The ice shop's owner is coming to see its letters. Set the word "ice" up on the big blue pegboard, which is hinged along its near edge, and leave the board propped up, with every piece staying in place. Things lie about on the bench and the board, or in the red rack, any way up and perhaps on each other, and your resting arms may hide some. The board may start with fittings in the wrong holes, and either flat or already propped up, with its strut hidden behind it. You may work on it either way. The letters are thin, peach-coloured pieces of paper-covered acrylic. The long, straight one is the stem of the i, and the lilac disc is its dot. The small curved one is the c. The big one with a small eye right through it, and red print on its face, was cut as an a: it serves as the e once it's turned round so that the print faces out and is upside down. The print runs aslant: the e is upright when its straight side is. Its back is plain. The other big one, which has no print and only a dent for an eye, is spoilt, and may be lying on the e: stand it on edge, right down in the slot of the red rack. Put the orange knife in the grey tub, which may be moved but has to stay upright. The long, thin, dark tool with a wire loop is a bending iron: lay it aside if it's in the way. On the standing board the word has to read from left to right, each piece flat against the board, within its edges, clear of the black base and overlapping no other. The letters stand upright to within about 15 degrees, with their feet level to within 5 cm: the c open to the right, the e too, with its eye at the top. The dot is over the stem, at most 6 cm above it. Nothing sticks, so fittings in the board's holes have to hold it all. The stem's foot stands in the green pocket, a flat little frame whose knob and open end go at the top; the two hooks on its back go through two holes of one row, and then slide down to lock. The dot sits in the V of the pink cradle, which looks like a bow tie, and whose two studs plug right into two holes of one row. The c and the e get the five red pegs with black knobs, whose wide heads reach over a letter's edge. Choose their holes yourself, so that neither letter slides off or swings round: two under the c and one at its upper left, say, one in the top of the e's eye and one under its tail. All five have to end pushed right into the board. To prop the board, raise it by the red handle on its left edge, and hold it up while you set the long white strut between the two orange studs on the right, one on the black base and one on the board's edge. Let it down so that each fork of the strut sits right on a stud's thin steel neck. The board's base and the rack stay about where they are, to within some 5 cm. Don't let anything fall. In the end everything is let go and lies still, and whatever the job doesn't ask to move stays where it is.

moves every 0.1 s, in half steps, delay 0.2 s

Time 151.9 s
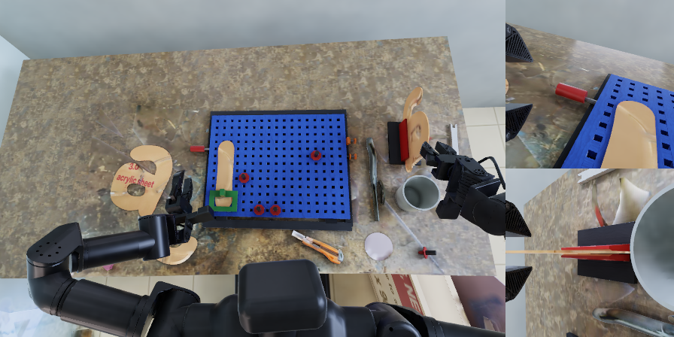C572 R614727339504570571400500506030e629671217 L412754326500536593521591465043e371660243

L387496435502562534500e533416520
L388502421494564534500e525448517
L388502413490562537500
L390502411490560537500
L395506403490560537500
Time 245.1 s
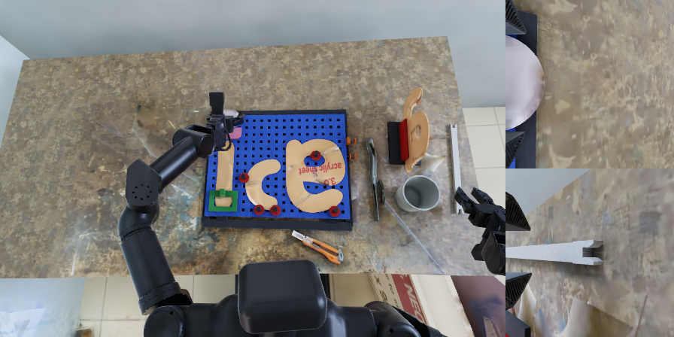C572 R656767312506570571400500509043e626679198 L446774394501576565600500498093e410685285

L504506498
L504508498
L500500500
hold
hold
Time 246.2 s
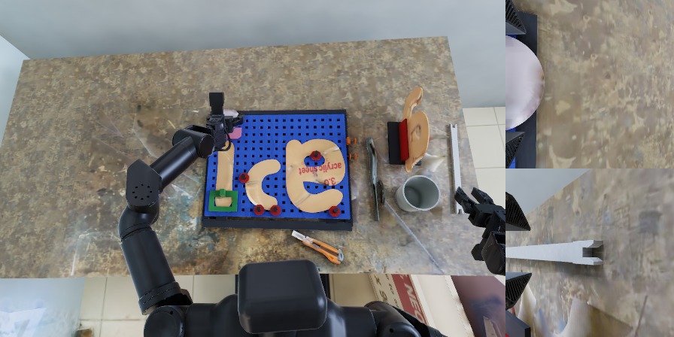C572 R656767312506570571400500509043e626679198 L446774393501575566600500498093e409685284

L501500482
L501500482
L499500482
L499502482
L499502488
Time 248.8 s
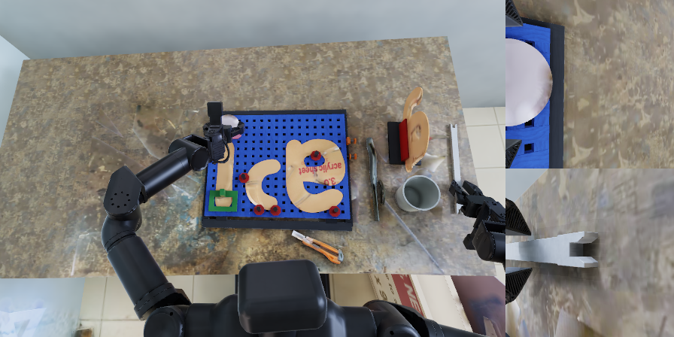C572 R656776320507571570400500510020e628679210 L446770383501575566600501498103e399683279

R500500500500500500482
R500500500500500500482
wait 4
R500470500
R500440502
R490410510504506510490 L492480496498514502460
R481398515509510520490 L484458493496528506460
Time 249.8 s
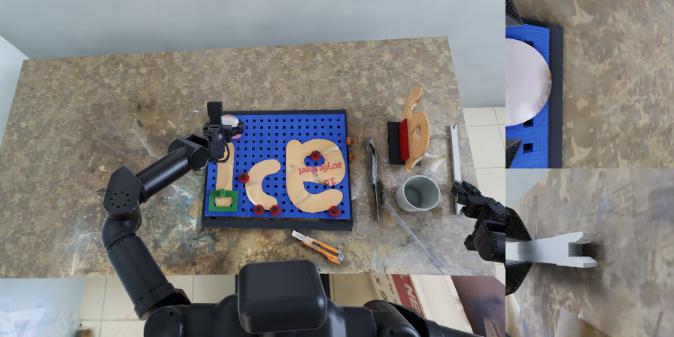C572 R656772319507572569400500510020e628679207 L446769383501575566600501498103e398681279

R461382516514520537490 L472444495498532510460
R445372515517528553490 L474448493498532510460
R439366513519526555490 L471462487496534510475
R442368511519524553490 L469468485497534512485
R440370507517520555490 L465478482495536516495
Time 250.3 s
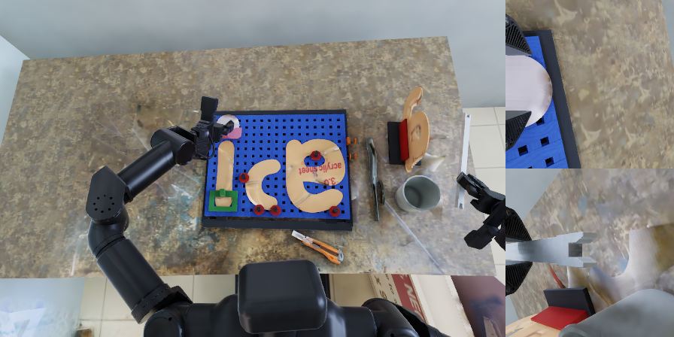C572 R644745321494566575411462526020e626680198 L443760380515578560595506469047e394673276

R436370505515518557490 L467484478493540518500
R426380501509514560490 L463490474491542520500
R416390500505508564490 L457492472491544522500
R398424497493500562490 L452496466489550527500
R384458493483492559490 L450500458485554531500
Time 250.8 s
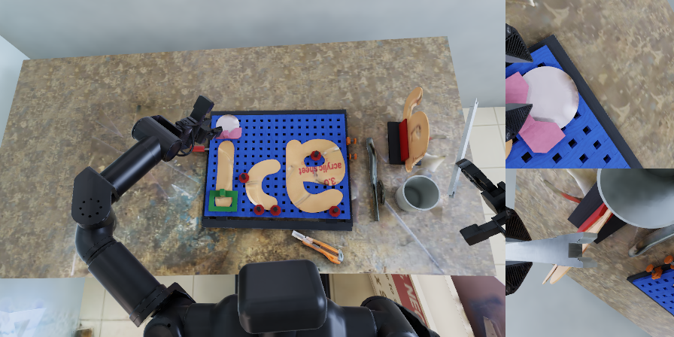C572 R624714322473549583450419531020e624682194 L435757373522585547575516435043e392664274

R384496493476486547490 L450504456484556535500
R392522493472482539490 L454506458484558535500
R389546491462484540490 L454518458484556535500
R383560490452488540490 L454526458484554535500
R385576487442492539490 L460536462488546533500
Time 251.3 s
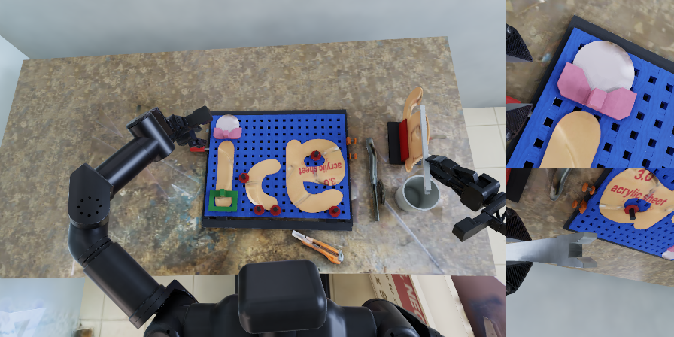C572 R596711320444547568485413547020e626678199 L422759361514596523528519406043e393658274

R389580485436496537490 L466540468489538529500e508508508
R433554489461498520490 L483528479493522516500e502512504
R474522493488498505490 L500516490496506502500
R498504500 L504504498
hold
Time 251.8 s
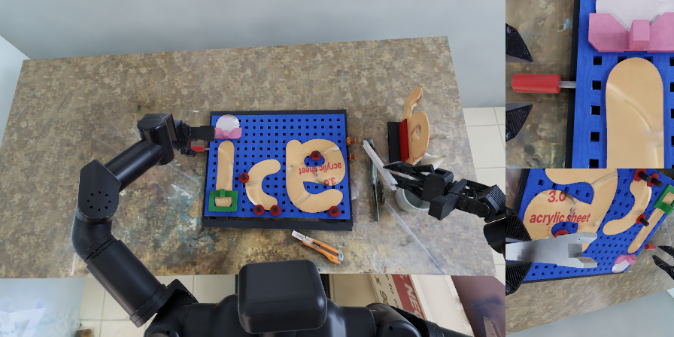C572 R577724318430553548501434575020e628675208 L415766355500599514499514401043e395658276

hold
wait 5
L500524504
L500546508
L500554504
L502546502
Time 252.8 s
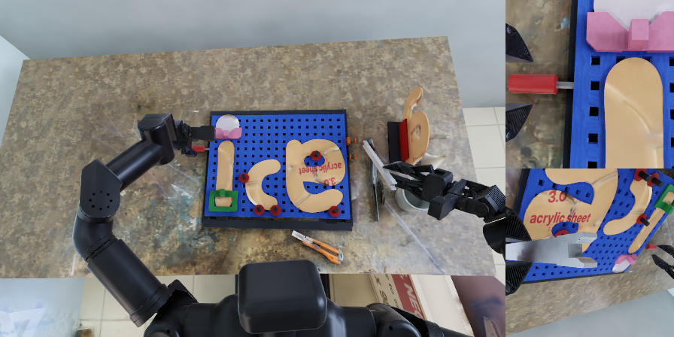C572 R577724318430553548502434575020e628675208 L415770356501599514499514401043e396660276

L502532502
L502524502
L502512502500502500460
L502504502500502500460
L502500502502500502467
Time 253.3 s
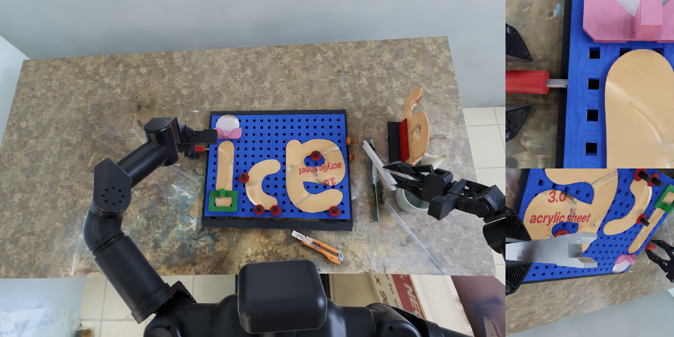C572 R577724318430553548502434575020e628675208 L415777357501599513499513401033e398664279

L502502500500500502478
L502502500500500500478
L502502500500500500478
hold
hold
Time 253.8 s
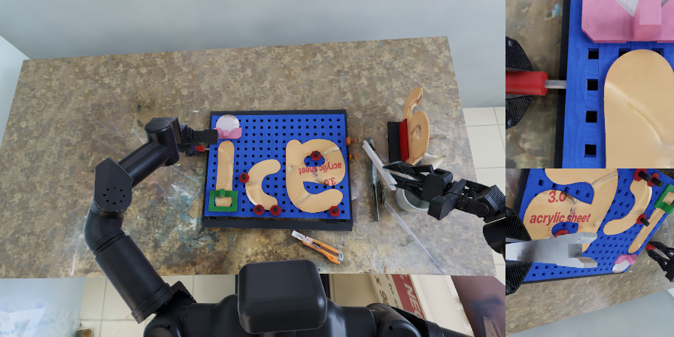C572 R577724318430553548502434575020e628675208 L415777357500599514499514401023e398664278

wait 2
L502482498
L502464496502500500490
L502450494
L500500500
L500500500
L500506502
L500494502
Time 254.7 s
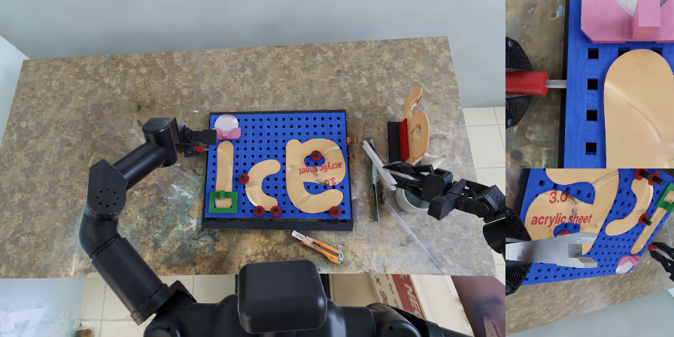C572 R577724318430553548502434575020e628675208 L415775355500599514499514401022e396662277

L500494502
L502486508
L503480514
L505474516502500502490
L505470520506500500490
L505464520508500500490
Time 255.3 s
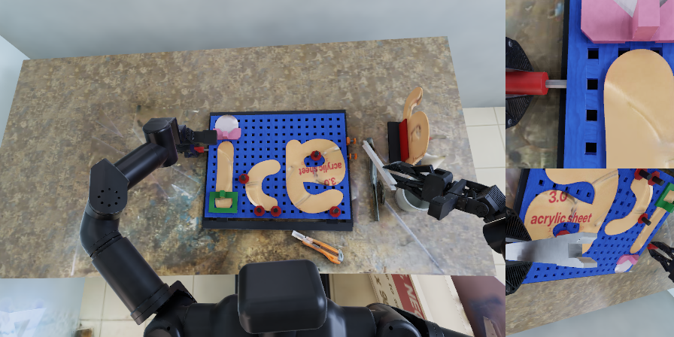C572 R577724318430553548502434575020e628675208 L415774355500599513499513401022e396662277

L505460520508500500490
L505458518508500500490
L505456518506500500490
L505452516506500500490
L505450514508500500490
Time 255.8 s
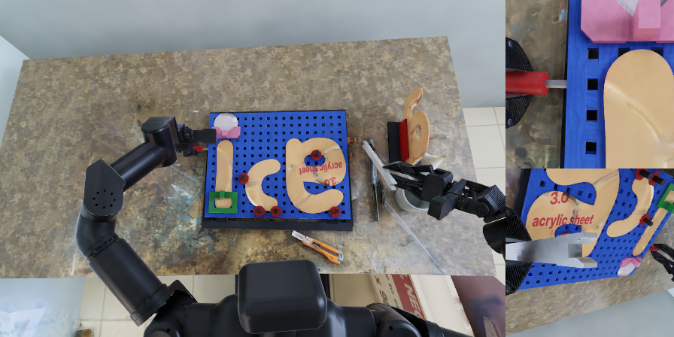C572 R577724318430553548502434575020e628675208 L415770355500599514499514401022e395659276

L505450514508502500490
L505454512508502500490
L505460512508500500490
L505464514506500500490
L505470514
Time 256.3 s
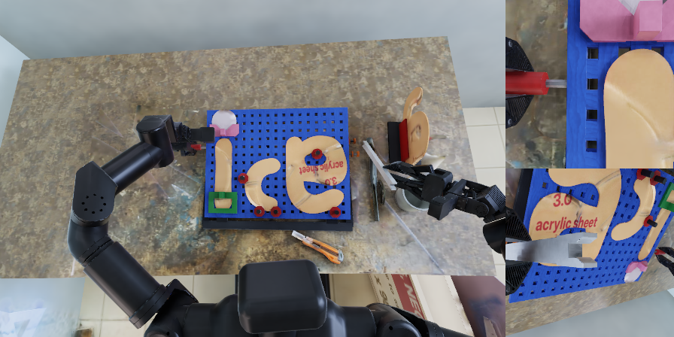C572 R577724318430553548502434575020e628675208 L415763354499599516499516401022e394656274

L505474516
L505478516506500500490
L505480516506500500490
L505482516506502498490
L505482518
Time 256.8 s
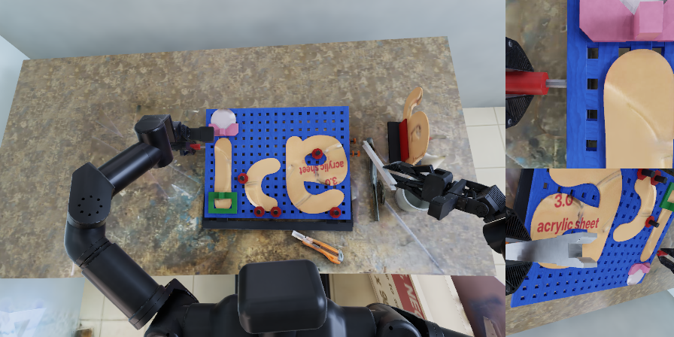C572 R577724318430553548502434575020e628675208 L415762354499599516499516401022e393655273

L505482518
L505482516
L505484516
L505484518
L505480516
L505478514
L504470510
L504464508
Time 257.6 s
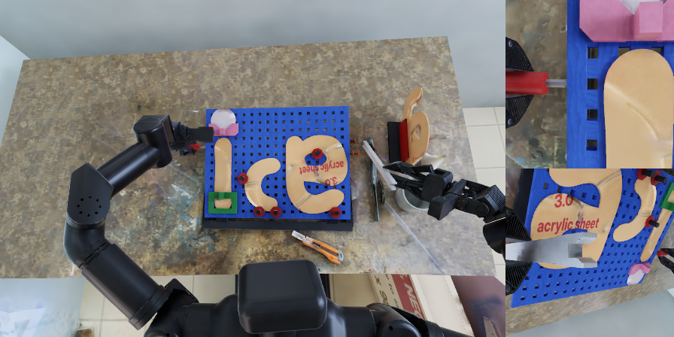C572 R577724318430553548502434575020e628675208 L415761353500599516499516401022e392654272

L504456504506500500490
L504452500506500500490
L504444494506500500490
L504440490506500500490
L503434484506500500490
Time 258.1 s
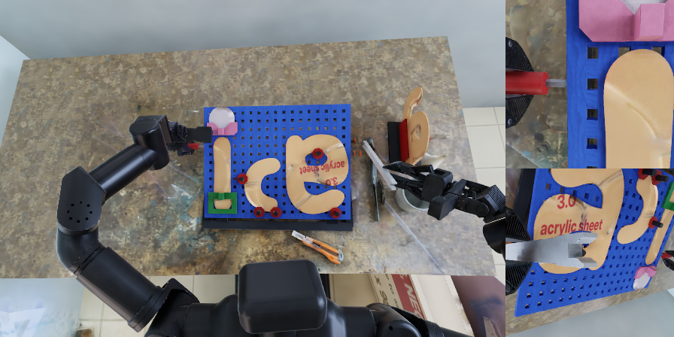C572 R577724318430553548502434575020e628675208 L415754351500598518499518402022e390650268

L503432480506500500490
L503432474506500500490
L503434470506500500490
L504436464506502500490
L504438462e467490447
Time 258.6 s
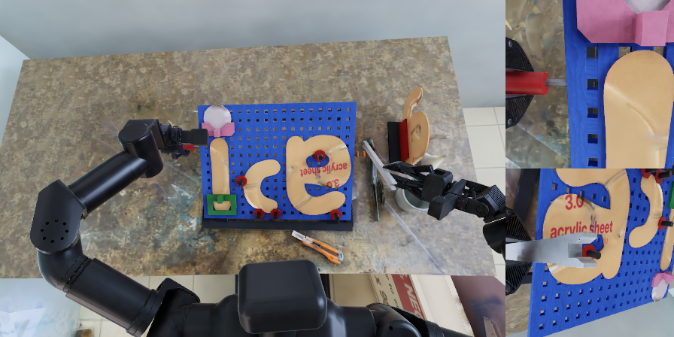C572 R577724318430553548502434575020e628675208 L415741345500598521499521402022e384645259

L504440458506500500490e467496445
L504444456506500498490
L504448452504500498490
L502450450504500500490
L502454448504500500490
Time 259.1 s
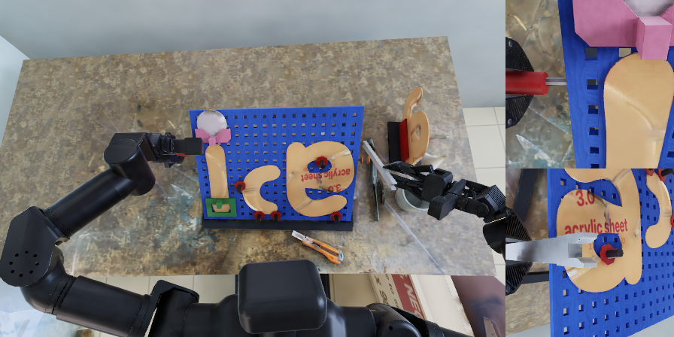C572 R577724318430553548502434575020e628675208 L415728334500597525499525403022e377643247

L503456446506500500490
L503460444
L503464442504500498490
L501468444e471546447
L501472444504500498490
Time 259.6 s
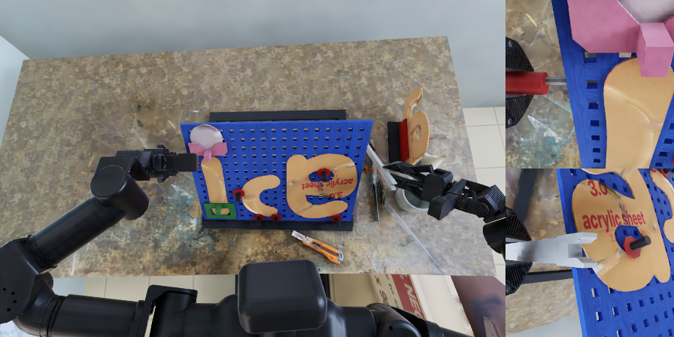C572 R577724318430553548502434575020e628675208 L415719321499596529499529404022e371647234

L502476448
L502480450504500500490
L502484454
L502486458504498498490
L502488462
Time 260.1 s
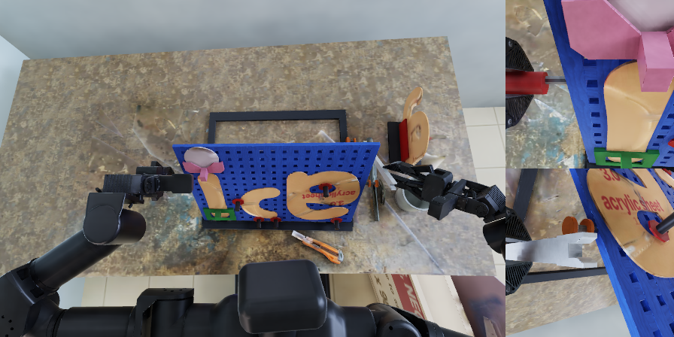C572 R577724318430553548502434575020e628675208 L415713309499595532498532405022e366658223

L500488458
L500490464502500500490
L501494472
L499496478
L501498484
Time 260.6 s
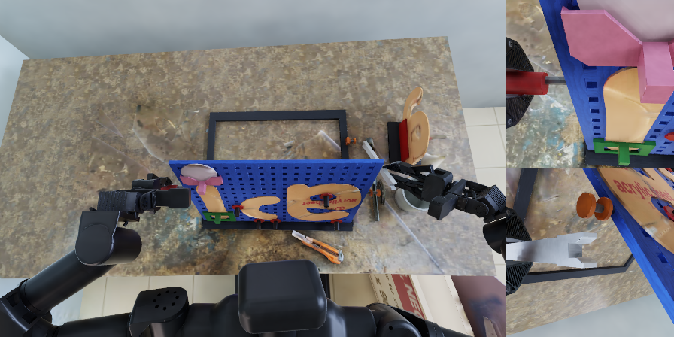C572 R577724318430553548502434575020e628675208 L415711301500594534500534406022e367655214

L502500492
L502500496
hold
hold
R476504501
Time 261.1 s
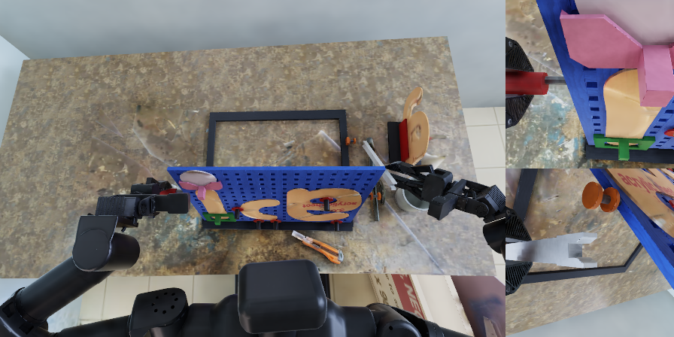C572 R577724318430553548502434575020e628675208 L415711300500594534500534406022e367653211

R450508504502498500490
R448516506
R460522508
R482516505
R492506500
hold
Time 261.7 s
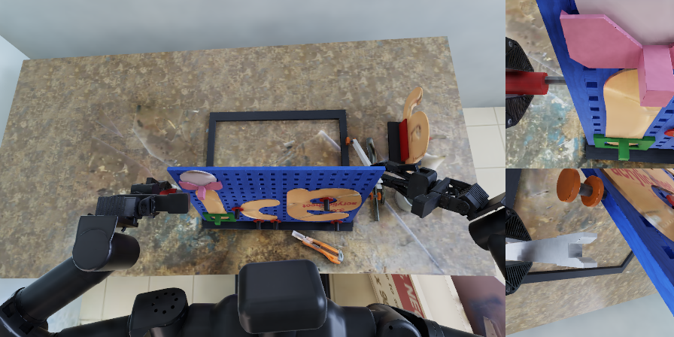C572 R567727320430553548501434575020e628675211 L415711300500594534500534406022e367653211

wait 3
R500502500502500500490
R498504500
R498504498
R496504498
R498504498
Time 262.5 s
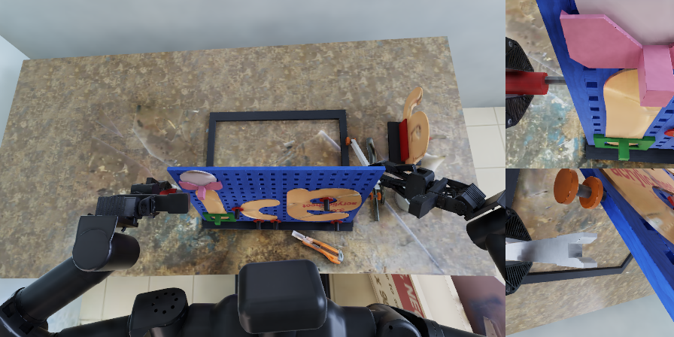C572 R567728320430553548501433574020e628675211 L415711300500594534500534406022e367653211

R498504500
R498504502
R500504502
R500504502
hold
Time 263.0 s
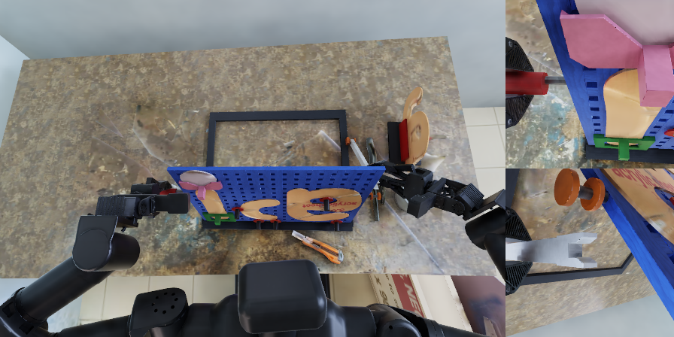C572 R567729321430553548501433574020e628675212 L415711300500594534500534406022e367653211

R500502502502500500490
R500504502
R500504502
R500504502
R500504502
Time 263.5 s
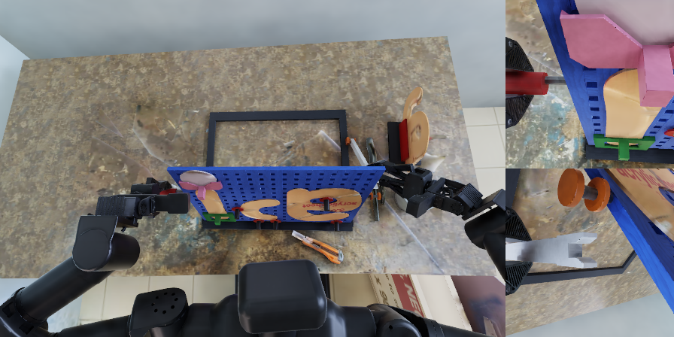C572 R567730321430552549501433574020e629675212 L415711300500594534500534406022e367653211

R500504502
hold
R500502500
R500504502
R500504502
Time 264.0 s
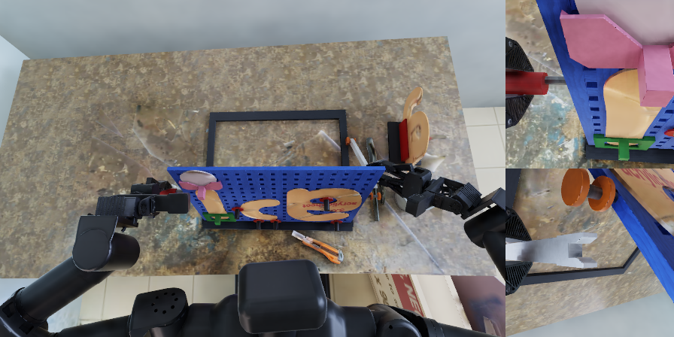C572 R567731322430552549501433574020e629675213 L415711300500594534500534406022e367653211

R500504502
R500504502
R500504502
hold
R500504500
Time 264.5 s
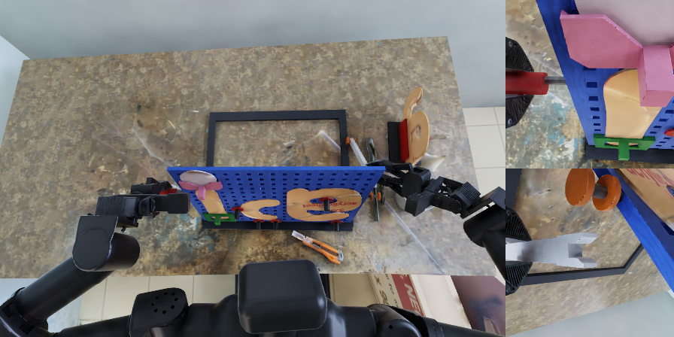C572 R567732323430552549501432574020e629675214 L415711300500594534500534406022e367653211

R500504502502500500490
R500504502
R500504500
hold
R500502502
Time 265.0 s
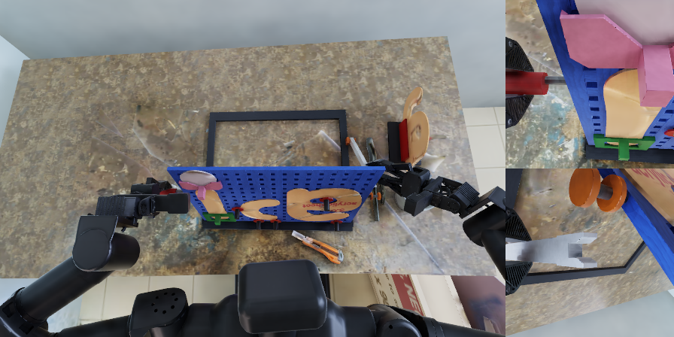C572 R567733323430552549501432573020e629675215 L415711300500594534500534406022e367653211

R500504504
R500504502
R500500500
R500500500
hold
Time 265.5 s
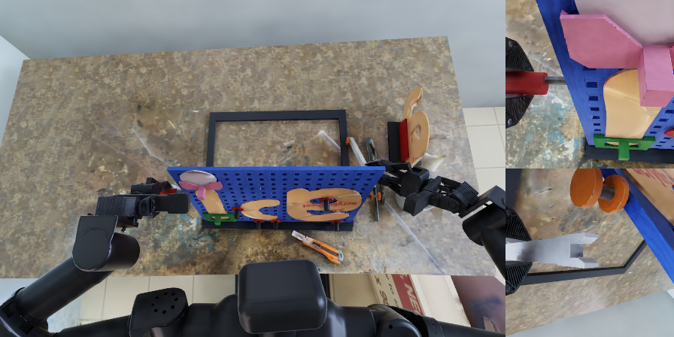C572 R567733323430551549501432573020e629675216 L415711300500594534500534406022e367653211

hold
hold
R504506494504500500490 L500500498
R503512488510498500490
R505516486510498502490 L500500498
R505514486510500502490 L500502498
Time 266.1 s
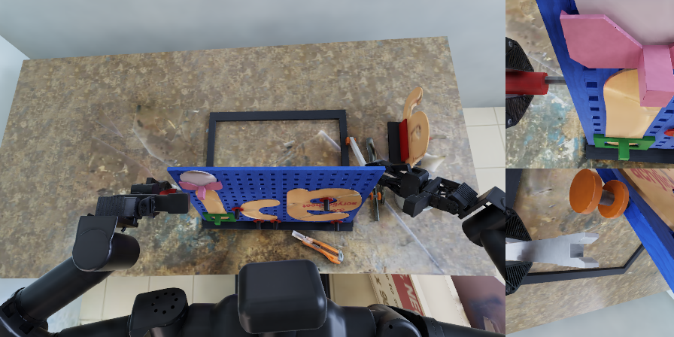C572 R566734322430550550500429571020e629675215 L415711299500594534499534406022e367653211

R505512488508500502490 L498502498
R506510492506500502490
R504506496
hold
hold
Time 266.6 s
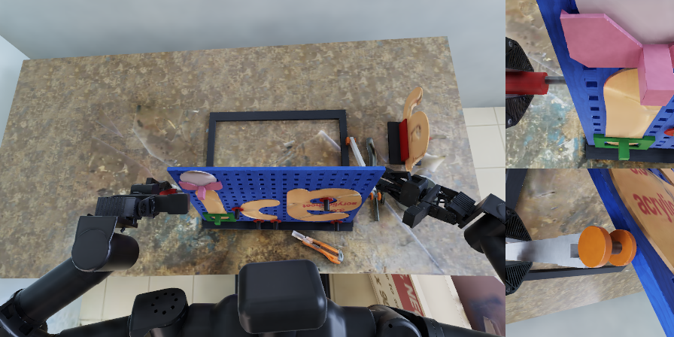C572 R567737320429546553500425566020e629676213 L415711299500594534499534406022e367653211

hold
L500502500
R502500500 L500502502
L500502504
R500498500 L500502504
L500502504
R500498502 L500502504
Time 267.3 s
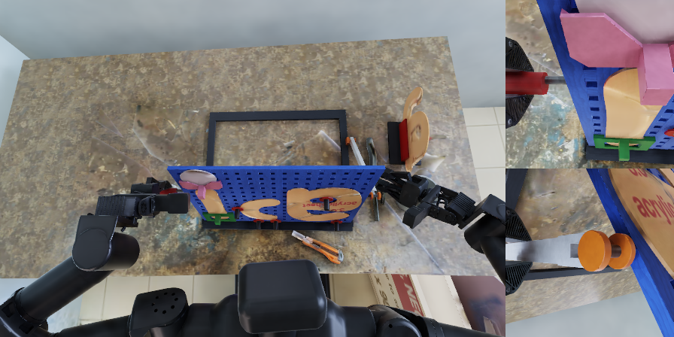C572 R567737320429546553500425566020e629676213 L415711300500594534499534406022e367653211

R500498502498500500490 L500502504
L500502504
L500502504
R500498502 L500502504
R500496502
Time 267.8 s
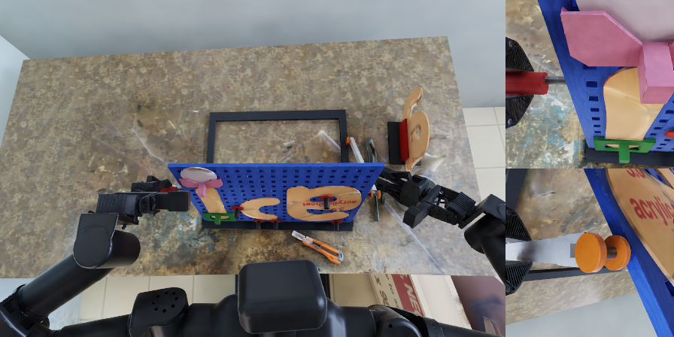C572 R567737320429546553501425566020e629676213 L415711301500594534499534406022e367654213

R500496502 L500502504
R500496502498500500490 L500502504
R500496502 L500502504e502492504
R500498502 L500502504e502492504
L500502504
